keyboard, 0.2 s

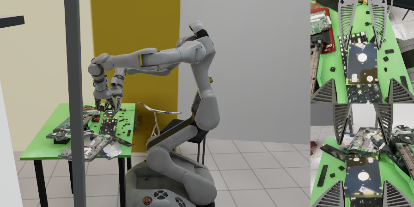R -284 715 1846, -11 57 -81, -99 0 14, 72. L -298 674 1749, 6 91 42, 99 0 -14, 96. Base. Camera 822, 0 34 94, 100 0 0

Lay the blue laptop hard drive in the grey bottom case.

R> x11 L> a1 f8 w5 x1
